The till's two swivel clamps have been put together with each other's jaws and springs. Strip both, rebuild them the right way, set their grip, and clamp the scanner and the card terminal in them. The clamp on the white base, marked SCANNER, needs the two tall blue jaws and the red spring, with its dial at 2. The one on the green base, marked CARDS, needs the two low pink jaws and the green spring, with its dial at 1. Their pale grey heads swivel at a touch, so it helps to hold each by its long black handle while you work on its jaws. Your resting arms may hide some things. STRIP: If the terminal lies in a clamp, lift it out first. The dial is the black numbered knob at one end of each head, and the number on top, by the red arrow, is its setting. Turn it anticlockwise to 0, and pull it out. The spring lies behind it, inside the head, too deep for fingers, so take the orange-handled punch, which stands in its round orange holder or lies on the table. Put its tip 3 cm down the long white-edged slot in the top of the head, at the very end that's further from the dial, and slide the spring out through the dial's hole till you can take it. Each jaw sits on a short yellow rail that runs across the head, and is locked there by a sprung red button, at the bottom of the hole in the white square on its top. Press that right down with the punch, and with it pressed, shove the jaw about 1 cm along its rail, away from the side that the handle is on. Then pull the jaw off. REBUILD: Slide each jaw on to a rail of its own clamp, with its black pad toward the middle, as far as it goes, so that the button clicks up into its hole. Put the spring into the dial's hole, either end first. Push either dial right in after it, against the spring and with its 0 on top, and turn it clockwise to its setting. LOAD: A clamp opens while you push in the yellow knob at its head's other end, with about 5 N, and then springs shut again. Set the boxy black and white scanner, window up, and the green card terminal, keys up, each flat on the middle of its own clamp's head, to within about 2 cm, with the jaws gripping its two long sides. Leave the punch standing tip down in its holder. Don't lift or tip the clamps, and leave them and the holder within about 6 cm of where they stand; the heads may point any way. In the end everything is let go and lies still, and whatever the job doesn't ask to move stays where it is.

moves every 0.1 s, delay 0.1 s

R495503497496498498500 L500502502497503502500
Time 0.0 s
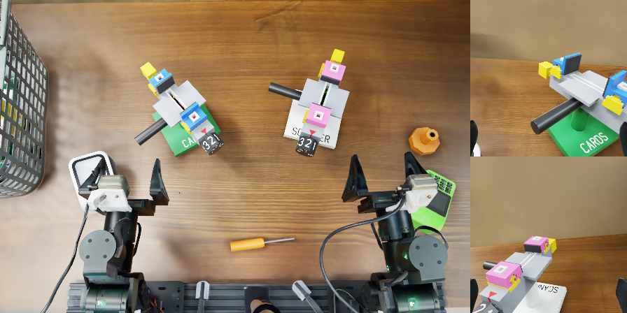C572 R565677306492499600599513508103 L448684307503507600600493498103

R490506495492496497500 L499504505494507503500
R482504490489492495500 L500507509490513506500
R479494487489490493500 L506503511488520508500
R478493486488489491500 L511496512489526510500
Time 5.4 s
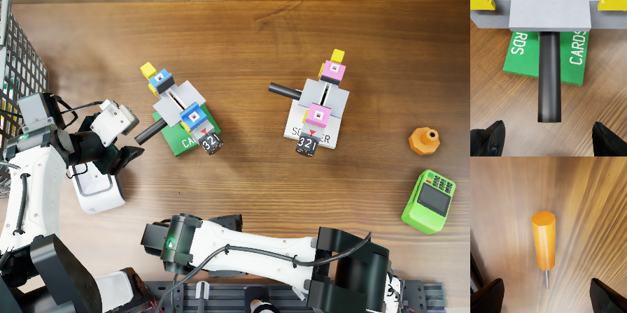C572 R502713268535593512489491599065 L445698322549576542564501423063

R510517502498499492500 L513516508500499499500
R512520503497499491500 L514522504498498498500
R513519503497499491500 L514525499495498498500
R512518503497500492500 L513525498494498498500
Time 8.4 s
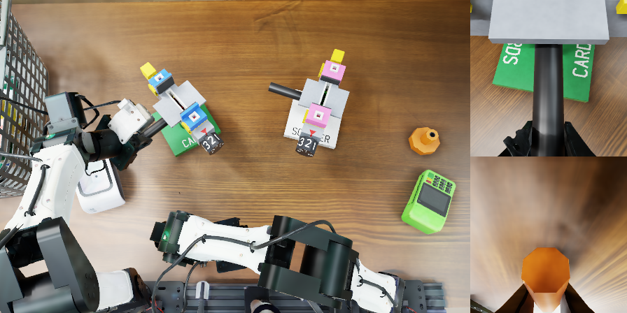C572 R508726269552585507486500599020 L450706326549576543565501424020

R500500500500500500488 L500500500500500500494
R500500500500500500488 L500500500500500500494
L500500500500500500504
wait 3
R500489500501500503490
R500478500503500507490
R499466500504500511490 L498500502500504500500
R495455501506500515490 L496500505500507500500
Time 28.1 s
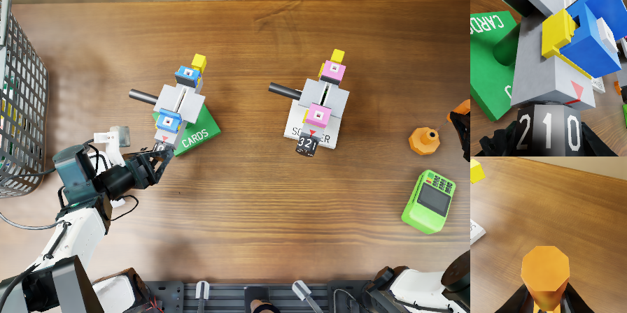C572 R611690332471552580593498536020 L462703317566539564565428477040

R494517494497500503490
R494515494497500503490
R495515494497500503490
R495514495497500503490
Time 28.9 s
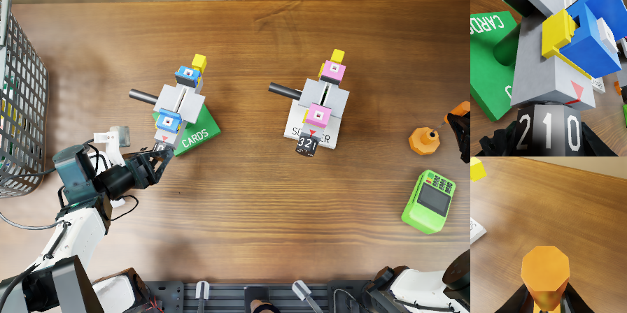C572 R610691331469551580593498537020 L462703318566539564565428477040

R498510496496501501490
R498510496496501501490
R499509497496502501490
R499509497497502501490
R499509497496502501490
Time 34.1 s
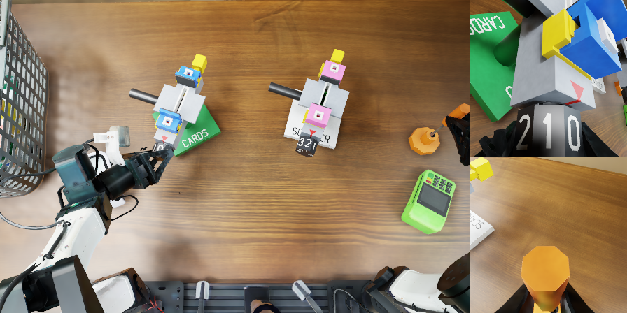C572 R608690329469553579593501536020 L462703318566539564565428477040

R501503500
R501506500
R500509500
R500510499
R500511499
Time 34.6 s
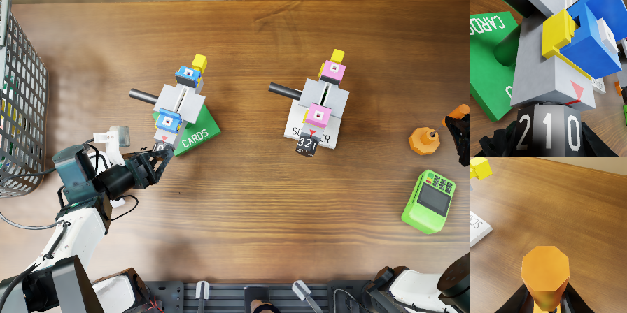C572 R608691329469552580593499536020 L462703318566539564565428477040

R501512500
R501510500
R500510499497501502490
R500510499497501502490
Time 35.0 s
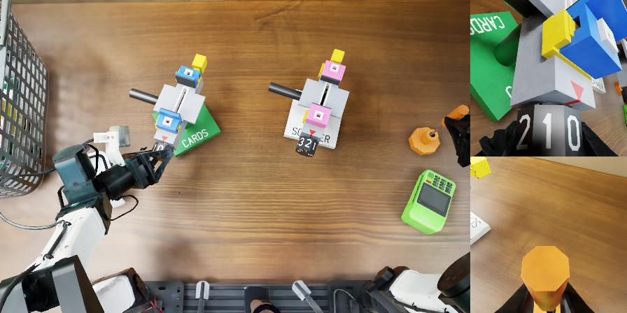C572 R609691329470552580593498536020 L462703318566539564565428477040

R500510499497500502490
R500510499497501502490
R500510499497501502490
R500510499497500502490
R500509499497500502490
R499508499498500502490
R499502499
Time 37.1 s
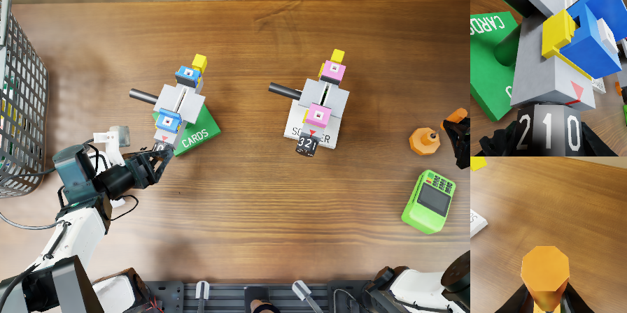C572 R609695329470553580593499536020 L462703318566539564565428477040

R499512500
R499514500
R499512500
R499509500
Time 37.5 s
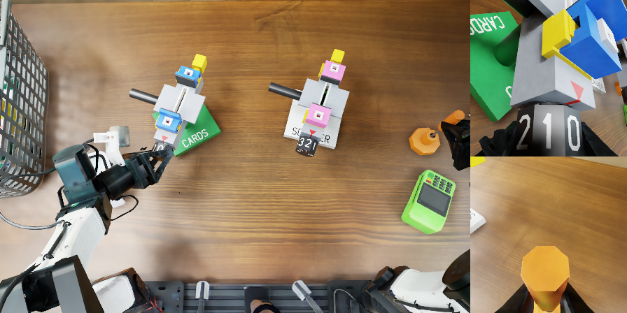C572 R609698329470552580593498536020 L462703318566540564565428477040

R499506500
R499505500
R499505500498500501528
R499505501498500501528
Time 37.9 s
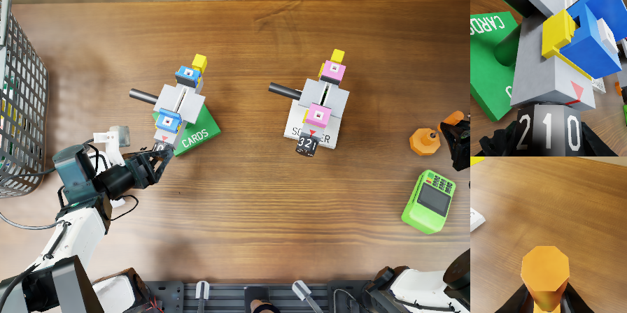C572 R609698329470553580593500536028 L462703318566540564565428477040

R501503501499500500518
R503498503
R503496503
R503497503
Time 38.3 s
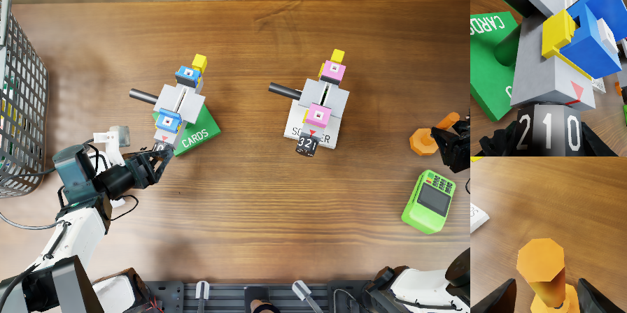C572 R608700328469553579593503535046 L462703318566540564565428477040

R506494495
R509491487
R509490489502500497500
R513484490505500495500
R512481489505499495500
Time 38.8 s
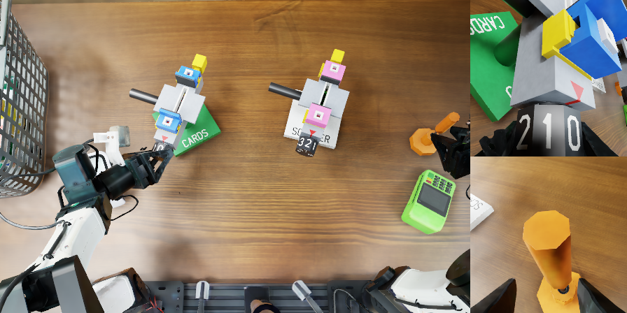C572 R608701324467555577593507535046 L462703318566540564565428477040

R513480488505499495500
R513478492506499493500
R512478495507499492500
R510480498506499493500
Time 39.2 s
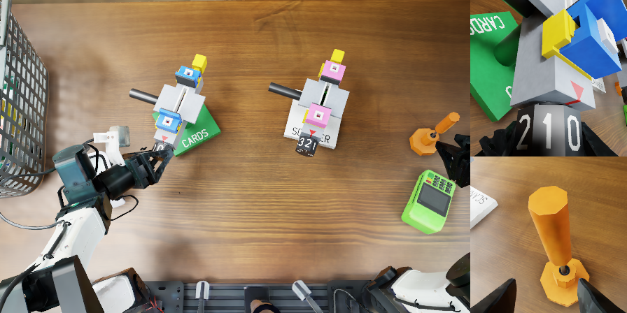C572 R610700320467555577593507535046 L462703318566540564565428477040

R511480500501499492500
R512478502495499491500
R514480505494500489500
R515484507494500487500
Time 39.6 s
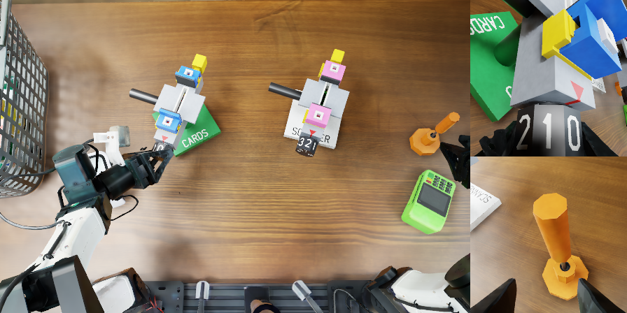C572 R612696320468560573593507536046 L462703318566540564565428477040

R510490505496500490500
R509492503498500492500
R508493502500500494500
R507492502501500494500
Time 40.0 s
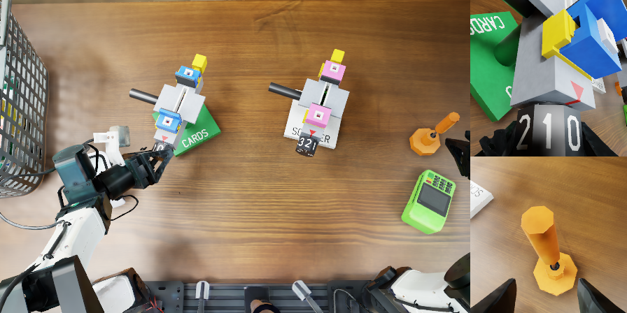C572 R613696320470564571593505535046 L462703318566540564565428477040

R507492502501500495500
R506492502501500495500
R505493502501500496500
R503495501501500497500
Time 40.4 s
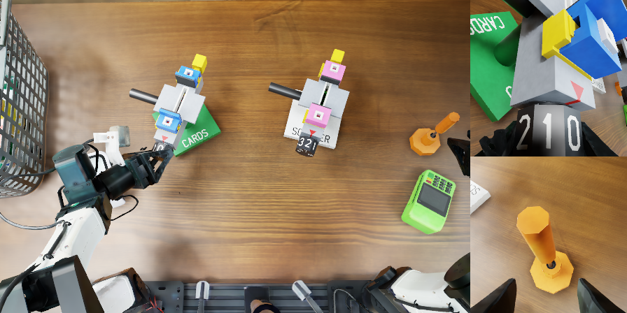C572 R614695320471565571594503535046 L462703318566540564565428477040

R501495501
R501496501
R500496501
R500498500
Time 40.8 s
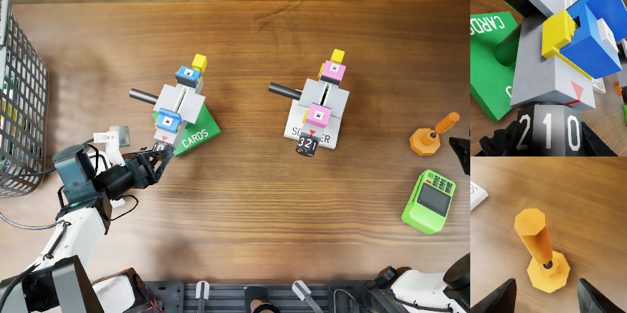C572 R614694320472565571594501535046 L462703318566540564565428477040

hold
hold
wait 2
R494506504501500497500
R488511509503500494500
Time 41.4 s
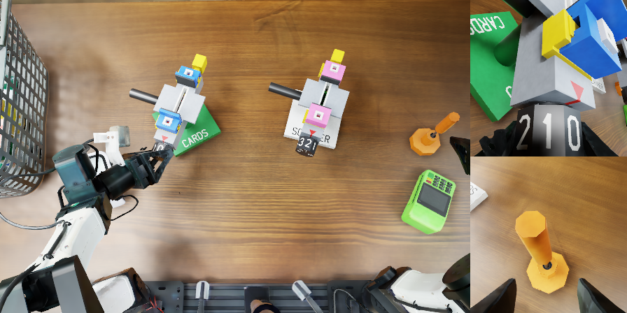C572 R615693321474564572593497536046 L462703318566540564565428477040

R483517510501500497500
R483522507497502502500
R489522506495503504500
R492520503495504505500
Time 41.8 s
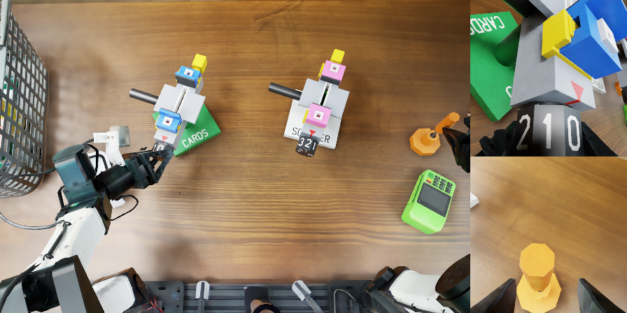C572 R611694327477562575592488538046 L462703318566540564565428477040

R493520501495503505500
R493522501494503505500
R493522502494502505500
R494524502494502506500
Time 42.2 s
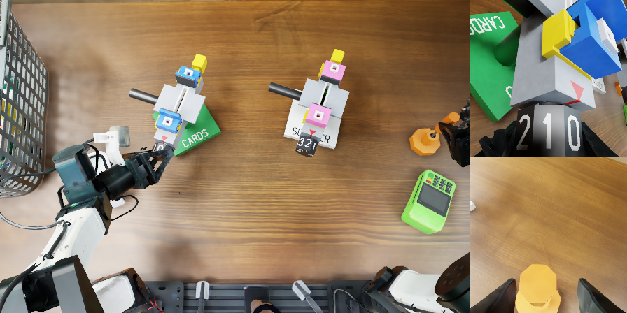C572 R610695330478562575592487537046 L462703318566540564565428477040

R495524502494503506500
R495522502495503505500
R495520499495502505500
R496521496494502505500
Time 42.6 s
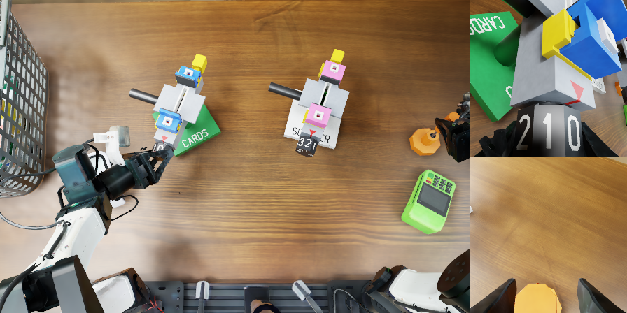C572 R609695332478562576592487537046 L462703318566540564565428477040

R496522494494502505500
R496521494494502505500
R496520494494502505500
R496520494494501505500
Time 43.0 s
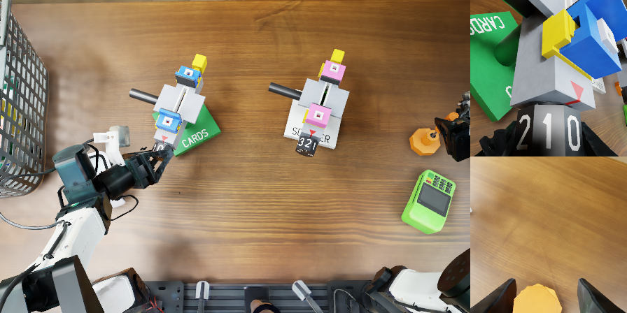C572 R609696332478562575593488536046 L462703318566540564565428477040

R497517495495501504500
R498510497497501503500
R498505498
hold
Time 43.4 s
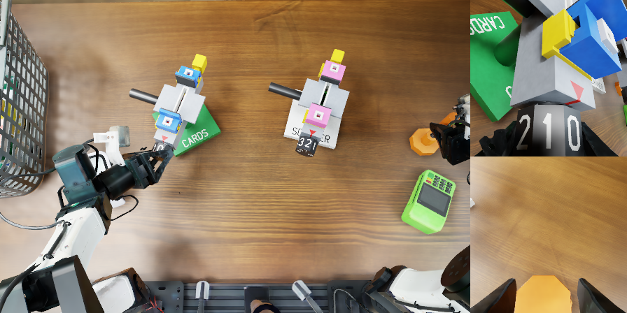C572 R608700331477564573593493535046 L462703318566540564565428477040

hold
hold
R500500500500500500460
R500500500500500500460
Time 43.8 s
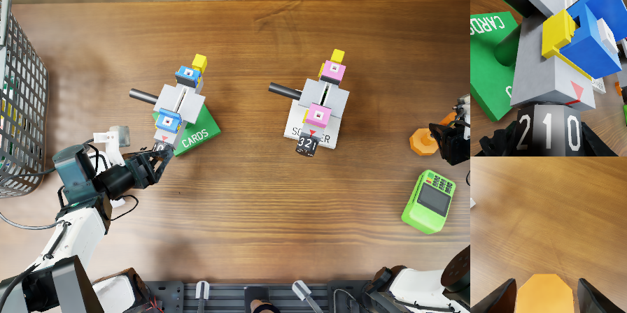C572 R608701331477565573593494535024 L462703318566540564565428477040

R500500500500500500476
R500500500500500499481
R500500500500500499481
R500500500500500500481
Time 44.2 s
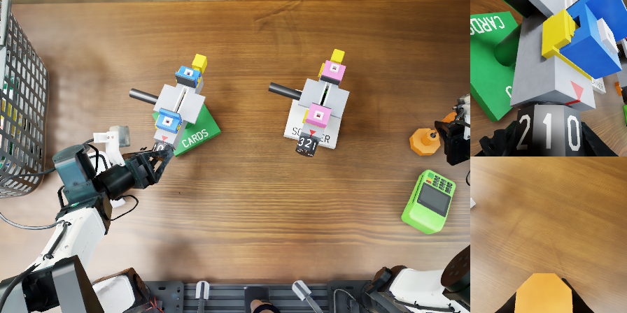C572 R608701331477565573593494535020 L462703318566540564565428477040

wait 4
R500494500
R500488500
R500482501
R500477502
R499471503503499499490
R498466505505498499490
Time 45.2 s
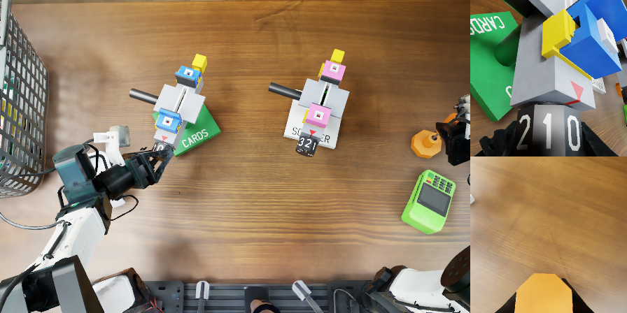C572 R609700329478568570594496534020 L462703318566540564565428477040

R498457507507498499490
R498451509508497499490
R498447509508497499490
R497447509509497499490
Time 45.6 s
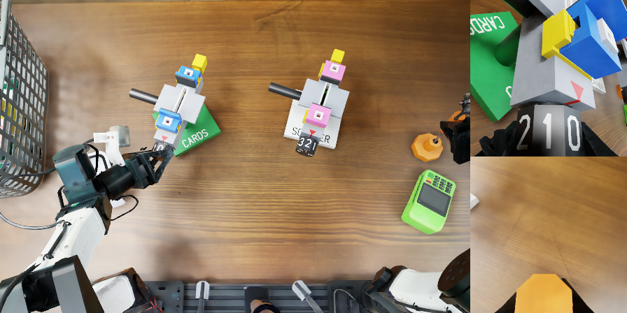C572 R609694329478570568594497533020 L462703318566540564565428477040

R497456508509497499490
R498465508508498498490
R500472507507498498490
R500475506507498498490
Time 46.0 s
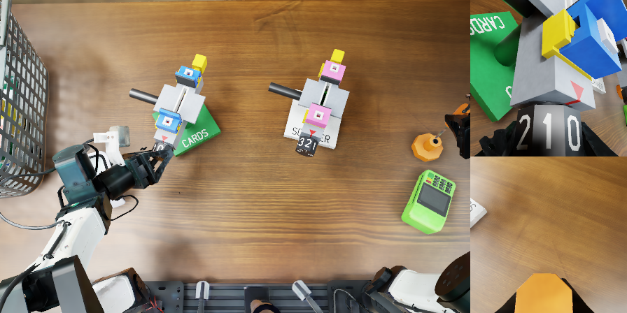C572 R608689329477568569594497535020 L462703318566540564565428477040

R501475506507499498490
R501475506507499498490
R501478505506499498490
R500486503504499499490
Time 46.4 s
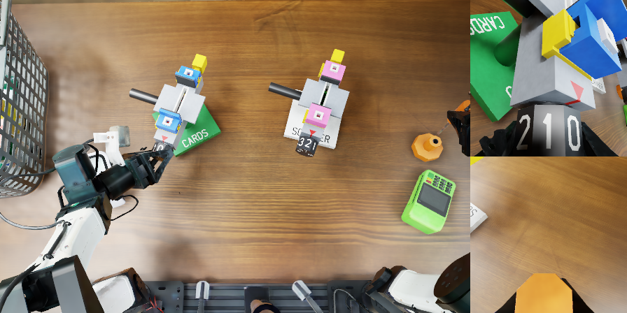C572 R608685331477565572593494535020 L462703318566540564565428477040

R500495500
hold
hold
hold
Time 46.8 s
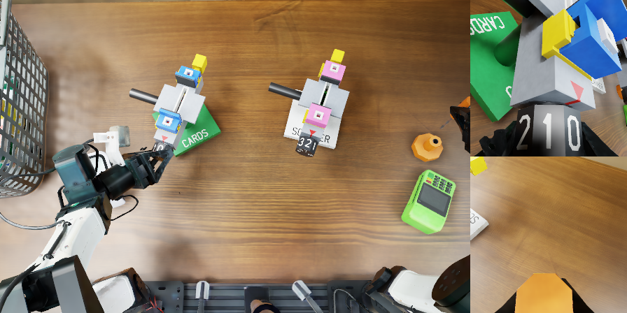C572 R608683331476564573593493536020 L462703318566540564565428477040

hold
R488498497499498500490
R475496495499495501490
R464493494500495500490
R457495492499495501490
R454501489497497502490
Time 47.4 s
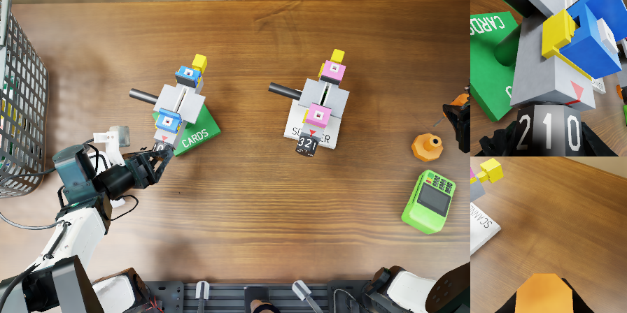C572 R598678330472562573590491542020 L462703318566540564565428477040

R469508491495499503490
R470511491494501503490
R468512490494501502490
R460509489494500502490
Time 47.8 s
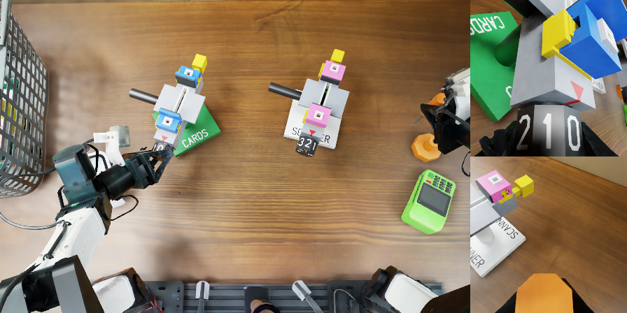C572 R586676329468562571589493546020 L462703318566540564565428477040

R473508492495502501490
R474509492495503501490
R470511492494503501490
R463509491495502501490
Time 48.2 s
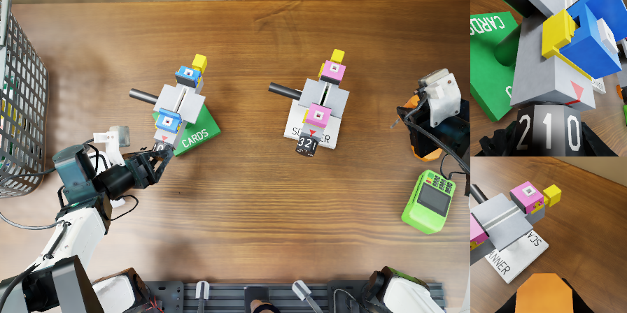C572 R573673326465563570587494549020 L462703318566540564565428477040

R476509494496503501490
R477510494495504500490
R473511495495504500490
R465508494495503500490
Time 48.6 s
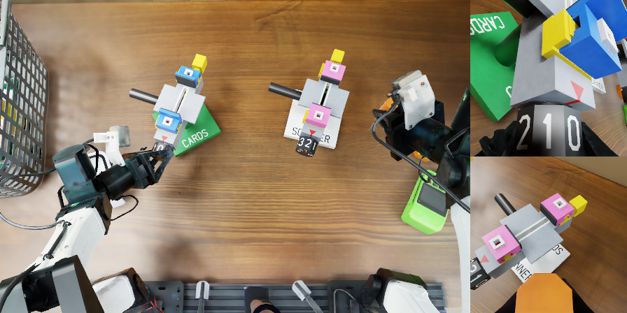C572 R559670324462562568585495553020 L462703318566540564565428477040

R478509496496505500490
R480509497495506499490
R476508497496506499490
R467506496496504499490
